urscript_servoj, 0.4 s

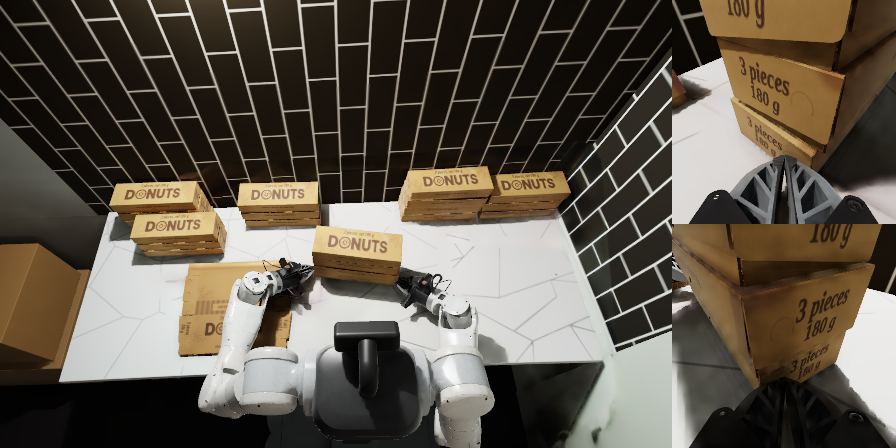R joints -106 -81 103 -105 -11 14 57, 391 -146 28, 61 64 -46, 72 -69 0, 0. L joints 92 -55 -82 -92 -9 12 -50, 434 154 31, 48 -72 -50, -84 -54 -4, 0. Camera -141 44 1348, 50 2 -87, 0 -100 -2
servoj([-1.8576, -1.4180, 1.7896, -1.8369, -0.1936, 0.2427, 1.0030]) # right
rq_move(255) # right
servoj([1.6016, -0.9635, -1.4382, -1.5976, -0.1515, 0.2086, -0.8793]) # left
rq_move(255) # left

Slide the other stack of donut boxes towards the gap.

servoj([-1.7441, -1.3715, 1.7787, -1.7378, -0.1840, 0.2419, 1.0465]) # right
servoj([1.5832, -1.0023, -1.4220, -1.5969, -0.1428, 0.2371, -0.8440]) # left
